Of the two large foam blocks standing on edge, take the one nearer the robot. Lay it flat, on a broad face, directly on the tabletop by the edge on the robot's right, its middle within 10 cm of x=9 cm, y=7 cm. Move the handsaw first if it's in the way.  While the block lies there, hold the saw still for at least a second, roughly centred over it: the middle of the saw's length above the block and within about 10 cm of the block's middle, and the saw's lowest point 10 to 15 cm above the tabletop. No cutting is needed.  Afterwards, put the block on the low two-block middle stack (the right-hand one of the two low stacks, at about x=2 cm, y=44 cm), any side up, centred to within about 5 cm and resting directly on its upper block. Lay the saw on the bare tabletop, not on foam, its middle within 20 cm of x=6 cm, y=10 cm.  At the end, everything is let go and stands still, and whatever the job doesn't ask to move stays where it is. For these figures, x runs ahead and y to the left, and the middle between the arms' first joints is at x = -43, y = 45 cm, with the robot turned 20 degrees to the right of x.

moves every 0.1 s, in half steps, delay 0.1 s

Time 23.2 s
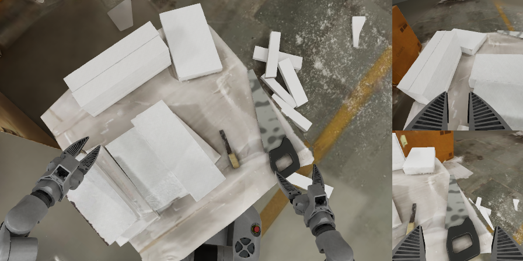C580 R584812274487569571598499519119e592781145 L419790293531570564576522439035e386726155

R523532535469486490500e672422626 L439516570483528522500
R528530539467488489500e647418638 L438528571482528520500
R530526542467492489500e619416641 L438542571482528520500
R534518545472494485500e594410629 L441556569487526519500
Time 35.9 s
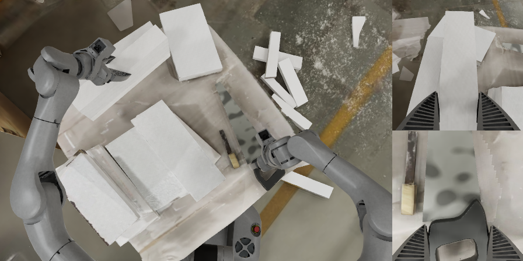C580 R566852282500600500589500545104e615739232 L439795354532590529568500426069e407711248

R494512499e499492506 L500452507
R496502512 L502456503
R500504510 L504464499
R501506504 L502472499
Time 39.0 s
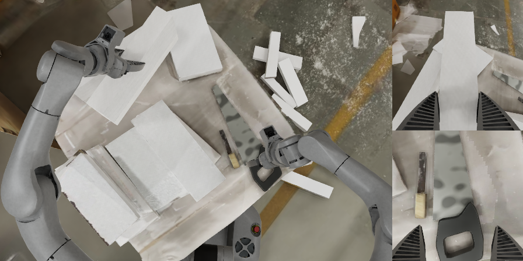C580 R564841286490599505592508538119e621731229 L454776356530589535585493448068e411695250

R510446542513536535500 L599484477488420472490e487492489
R512450541511536534500 L602484472485412464490
R515454536511536534500 L601488463480402455490e458514468
R511454536510536535500 L591504448473398445490e447524457
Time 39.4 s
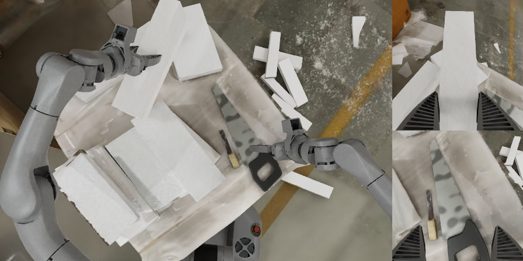C580 R565829296469593520595528516119e631729215 L467773359532583545591485462068e410694249

R511456536510536535500 L575520437467396440490e440530450
R509454537510536535500 L559538431467402435490e435540443
R511454536510536535500 L545554436473416438490e440548442
R511454539511536534500 L540554449486432442490e447554447
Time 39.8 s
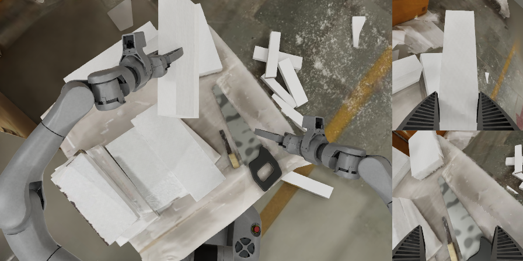C580 R567817306454580537586551496119e636729202 L483769357537575555589455501068e403698243

R511456539510536535500 L541546468500446444490e459556456
R509456537510534535500 L543536484512458448490e471560466
R509458537510534535500 L540530494516466454490
R508460536510536535500 L539530499520472459490
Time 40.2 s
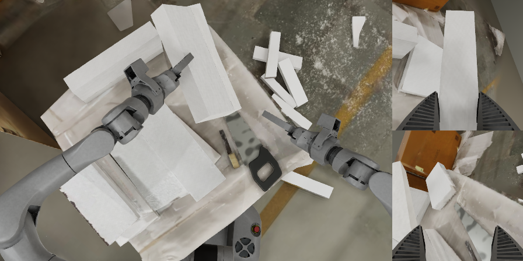C580 R568805316447563557567572483119e638728192 L493775353542559570561425526068e396709237

R510460535510536535500 L541528503523474459490
R511406571521540537500 L544532503524478461490
R515384587526546540500e501478487 L547532504527480462490
R515388583525542539500 L548536505527480462490e559634522
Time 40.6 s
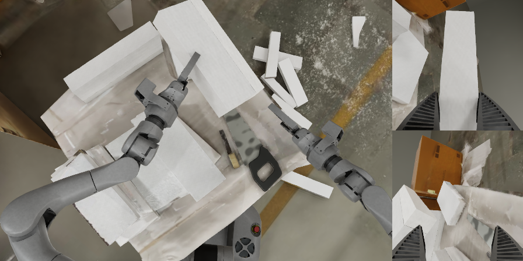C580 R569801321449548572543586473119e639726187 L501779355541532585532407520068e400725239

R510424559517536534500 L547540504527480462490e574648511
R504458537509530530500 L543544499525482465490
R499476526506526525500 L541542496521484471490
R495492511502514513500 L525524497510492483490
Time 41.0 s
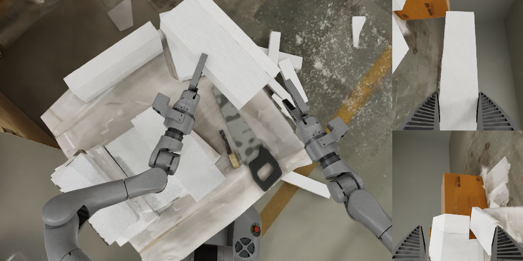C580 R573784335462526589514597478119e639725188 L509783358533504594505400502067e413748242

R490508497 L511518495501498494490
R497510495
R497508495 L500494500
R497508495 L498494501
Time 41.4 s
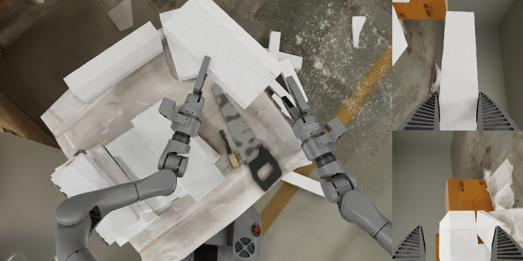C580 R572783336465524590510597478119e638725189 L511786357531500595501400500067e418755241

R497508495 L498494501
R498506497 L500496500
R498504497
R499504498
hold
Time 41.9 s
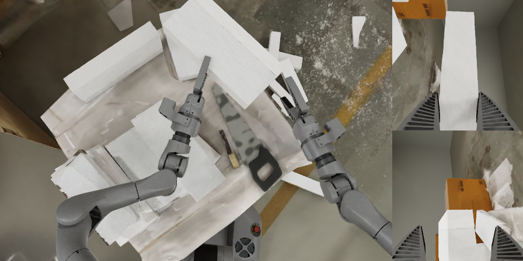C580 R572783335464524590509597478119e638725190 L511786357531500595500400500067e418755241

hold
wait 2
R491508521
R481516543
R474518557
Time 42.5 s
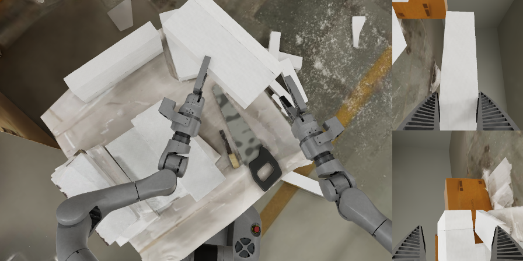C580 R571784338464524590509597477119e638725193 L511786357531500595500400500067e418755241

R471522562502502499500
R474518553e483528552
R478524535e485534530
R491532519
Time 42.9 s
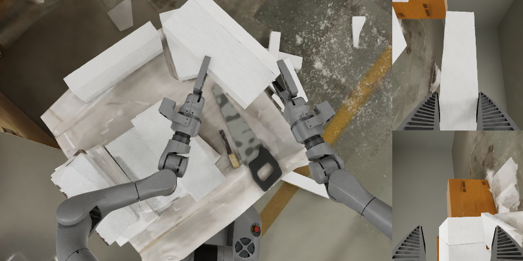C580 R566785350465522591508597479119e635727206 L511786357531500595500400500067e418755241

R493524515
R495506511
R498502504e499510498
Re501510494
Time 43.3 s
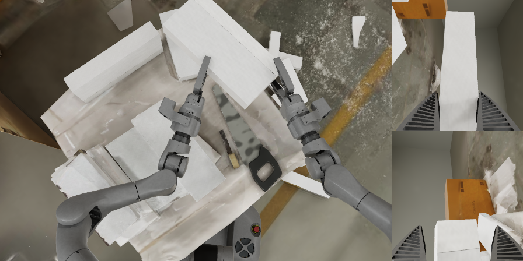C580 R564788353465523591509597478119e633730209 L511786357531500595500400500067e418755241

R503506498
hold
hold
R500498500500500500460
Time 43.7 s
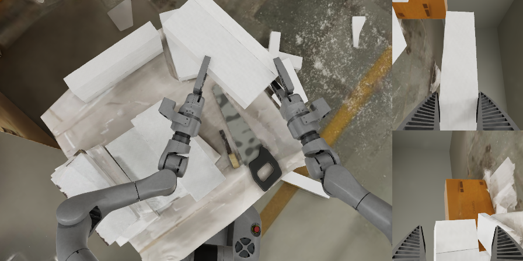C580 R564789353465524591509597478119e633731208 L511786357531500595500400500067e418755241

R500498500500500500460
R500498500500500500460
R498498501500500500460
R500500500500500500460
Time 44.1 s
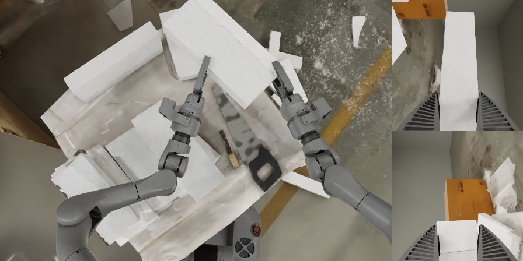C580 R565789353466524591509597478068e633731208 L511786357531500595500400500067e418755241

R500500500500500500460
R500500500500500500460
hold
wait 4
L500500500500500500540
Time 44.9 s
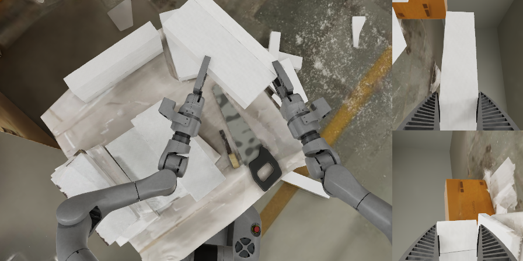C580 R565789353466524591509597478068e633731208 L511786357531500595500400500067e418755241

L500500500500500500540
L500500500500500500540
L500500500500500500516
L500500500500500500507
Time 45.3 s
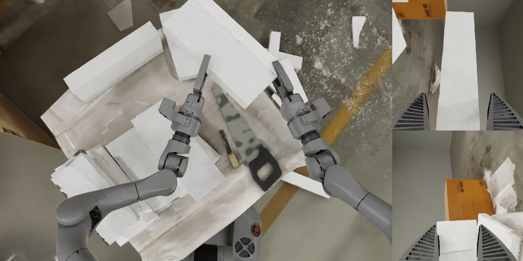C580 R565789353466524591509597478068e633731208 L511786357531500595500400500109e418755241

hold
hold
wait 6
R524500517
R550500533
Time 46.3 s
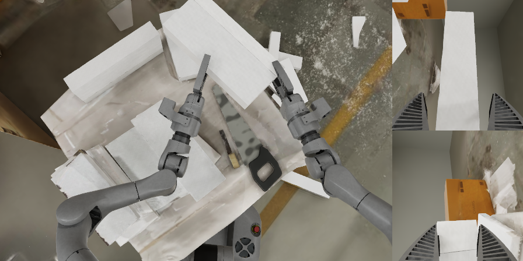C580 R565789353465524591509597478068e633731208 L511786357531500595500400500112e418755241

R541496527
R541500520e499522491
R556504524e499528488
R575540513
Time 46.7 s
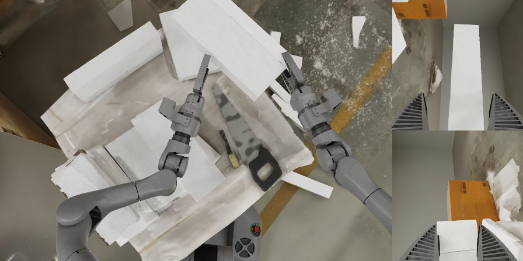C580 R574786360465522591509598480068e633733208 L511786357531500595500400500112e418755241

R560544487
R547534469
R546544458498502501490
R534532471e505518469
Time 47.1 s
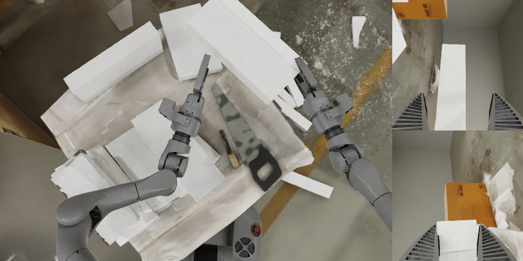C580 R585794356465523591509597478068e634735204 L511786357531500595500400500112e418755241

R530530469e504520468
R533554450497502500490
R538558443
R525532465
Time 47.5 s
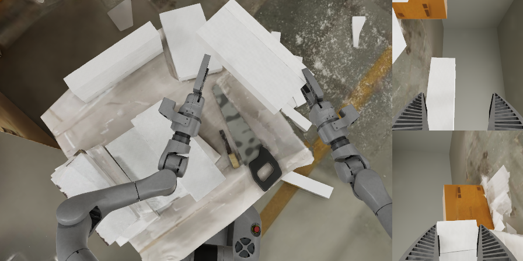C580 R592800349466524591508597478068e635738198 L511786357531500595500400500112e418755241

R526532467498502501490
R533536457
R542546448499504498490
R528532468
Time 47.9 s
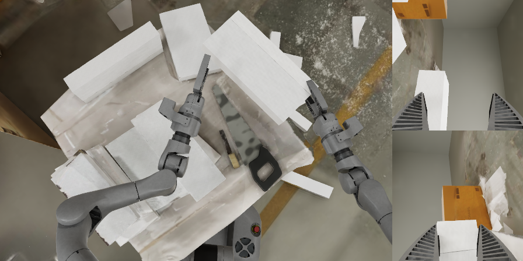C580 R597807341467524591508597478068e636738193 L511786357531500595500400500112e418755241

R527532466
R533536457
R540548449e500512468
R526532467498502501490e499512478
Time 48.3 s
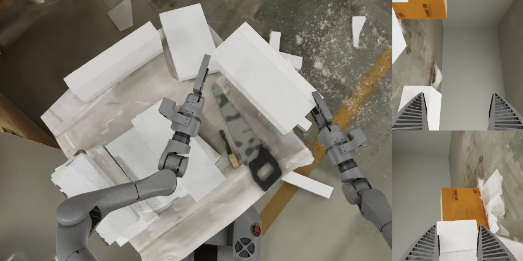C580 R603813334468523592508597479068e636739189 L511786357531500595500400500112e418755241

R526548454
R533542452498502501490
R540546449
R525532465
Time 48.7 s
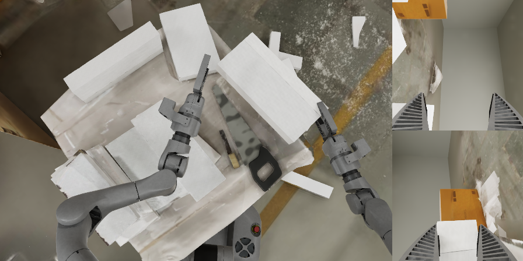C580 R609820326469523592507597478068e636741185 L511786357531500595500400500112e418755241

R521540471499502498490
R523550467
R526564460
R514542475
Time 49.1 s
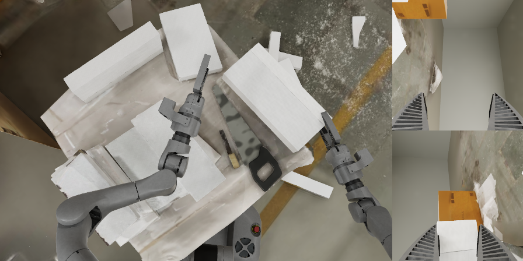C580 R615828319471524593508597478068e635743185 L511786357531500595500400500112e418755241

R505550487498502501490
R503562490
R500572490e473560510
R498550494e477548502
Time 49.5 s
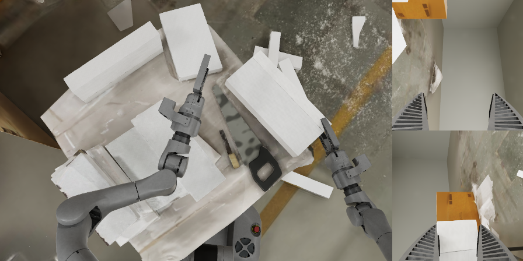C580 R617838317471523593508597478068e632749187 L511786357531500595500400500112e418755241

R496558481
R496546491
R496532501
R497526502
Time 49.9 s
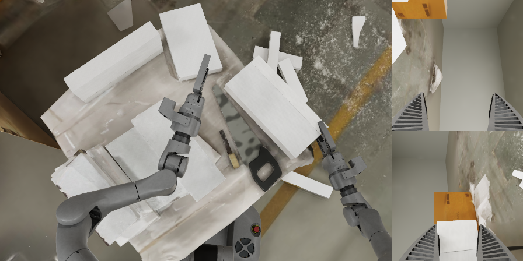C580 R617847315471524593508597477067e628757188 L511786357531500595500400500112e418755241

R498520501
R498514501e484526494
R498512501e484526492
R498528487
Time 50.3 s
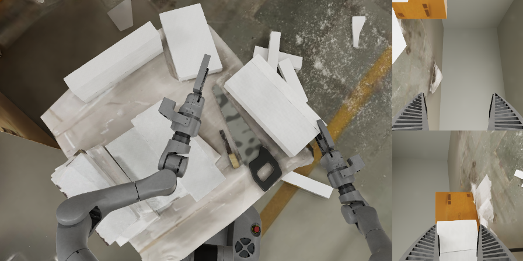C580 R617849317471523593508597478067e625762189 L511786357531500595500400500112e418755241

R497522492
R498512501
R500510503
R497506502
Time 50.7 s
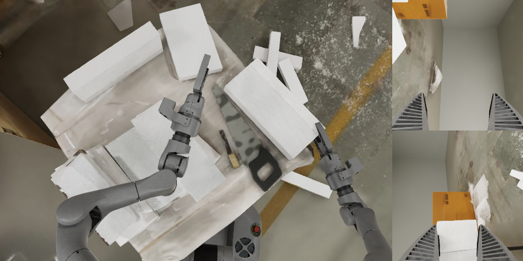C580 R617853316471524593508597477067e623765189 L511786357531500595500400500112e418755241

hold
hold
hold
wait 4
R500500500500500500540
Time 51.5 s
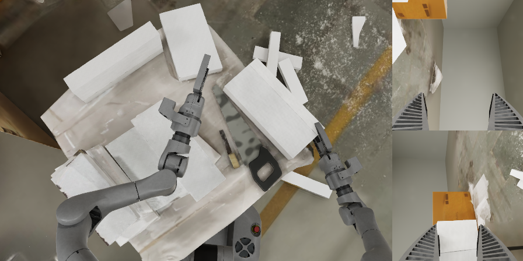C580 R617854316471524593507597477067e622766189 L511786357531500595500400500112e418755241

R500500500500500500540
R500500500500500500540
R500500500500500500522
R500500500500500500513
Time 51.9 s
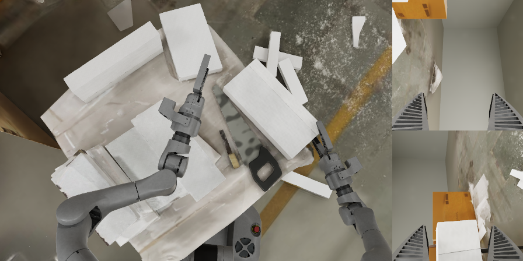C580 R617854316471524593507597477111e622766189 L511786357531500595500400500112e418755241

R500500500500500500505
hold
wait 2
R521494478 L500486500
R540490457 L500470500
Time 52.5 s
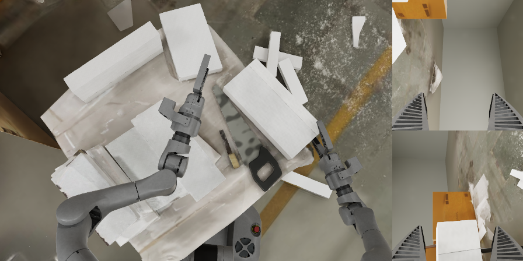C580 R617853315471524593507597477119e623765189 L511785357531500595500400500112e418755242

R553474440498496497500 L498454501
R555460432495492493500 L498444501
R547426449494488485500 L498440501
R534400469493482480500e556396448 L498440501
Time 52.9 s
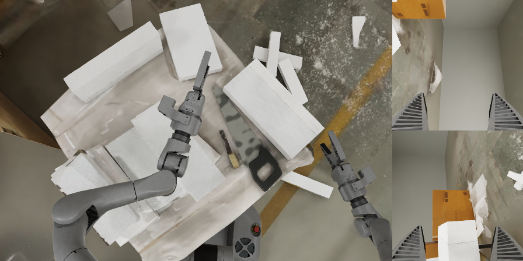C580 R625847304468527591511596476119e629757183 L511777357531500595500400500112e416752243

R511404480490474473500e543402457 L498440501
R483444463484468467500 L498438501e490488500
R460472472487460468500 L498446501e490492497
R475486486491480477500 L502484496
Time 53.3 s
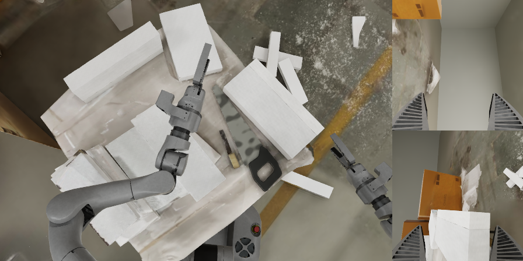C580 R624832300455540580535590475119e637741176 L511764357531499595500400499112e414748244

R462504478488484476500e496510456 L500484497
R437542442476474466500e496506456 L500484500
R414552426470460455500e496500471 L500490500
R401548426467450447500e497494490
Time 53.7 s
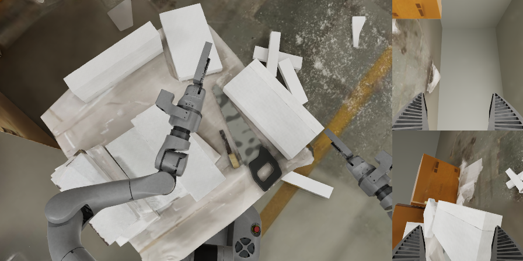C580 R618826303452547574550584479119e637740175 L511762357531499595500400499112e413747244

R399544427470446443500
R407536438474450450500
R419512465481458462500e484550543
R424490490487460465500e475570565
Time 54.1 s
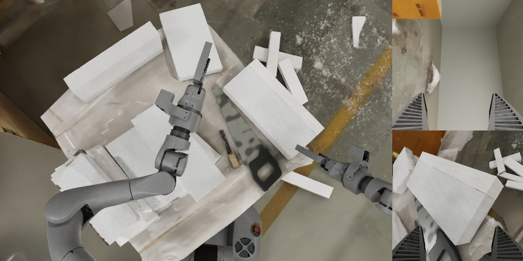C580 R601835290454576545581557487119e636741178 L511761357531499595500400499112e413747244

R419486496490460468500
R421484499490460468500 Le500510493
R424478507491460467500 Le500510493
R424474510491460467500 L503510498
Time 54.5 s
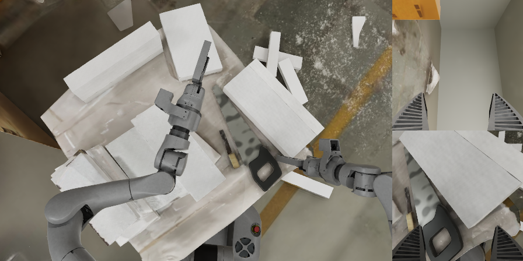C580 R588837284466591523594534506119e630752193 L510760357531499595500400499112e413747244

R424474510491458467500e464488616 L503506500
R430474515493460466500e463470617 L501502502
R437466525497462465500
R442468526496466471500
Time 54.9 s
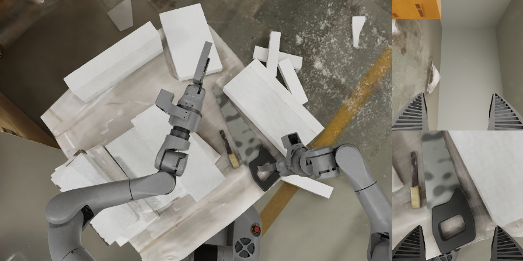C580 R573839278486599503594513531119e622751214 L511761357531499595500400499112e413748243

R449466531499470474500
R471464542506484484500
R486468539508496497500
R500488514
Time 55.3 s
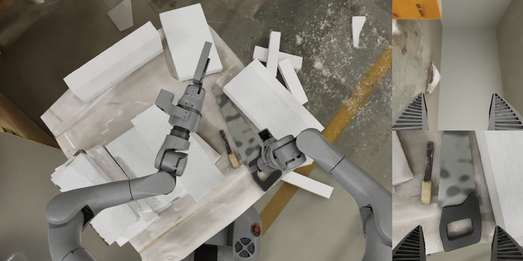C580 R564836280500600500589501546119e616740231 L511761357531500595500400500112e413748243

R502498503
R505498504
R505498504
R502498503
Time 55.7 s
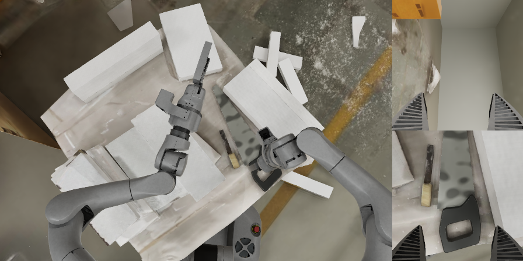C580 R564835281499600500589501546119e616739231 L511761357531500595500400499112e413748243

hold
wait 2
R501530502
R502560503
R499574488
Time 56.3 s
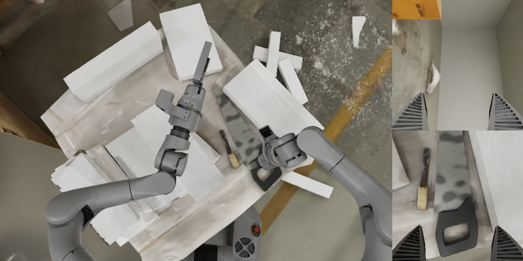C580 R565838284500600502589499546119e616740231 L511761357531499595500400499112e413748243

R496548483e497500502
R495540486e501488504
R496528512
R495536503
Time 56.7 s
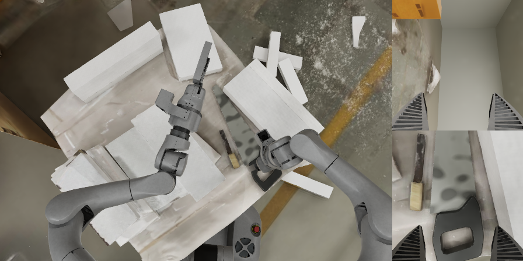C580 R565848282500600500589500546119e615743231 L511761357531499595500400499112e413748243

R495536493
R495526493e500488507
R495520493e501480509
R496508512
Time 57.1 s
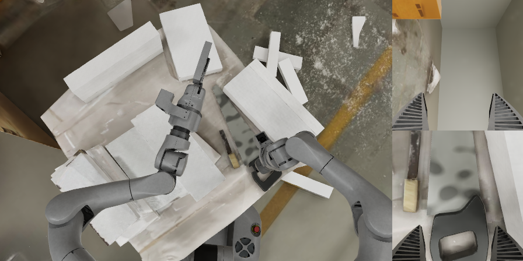C580 R565855281500600499589501546119e614744231 L511761357531499595500400499112e413748243

R497510507
R499514498
R498516494
R497518492e499494506
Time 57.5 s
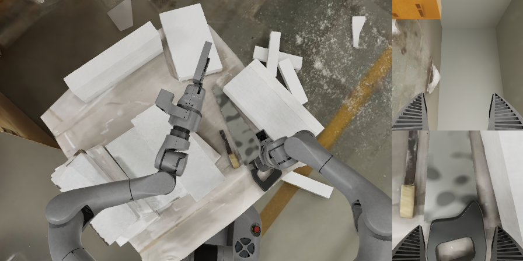C580 R565856283500600501589500546119e614742232 L511761357531499595500400499112e413748243

R497518492e499490506
R497504507
R498502504
hold
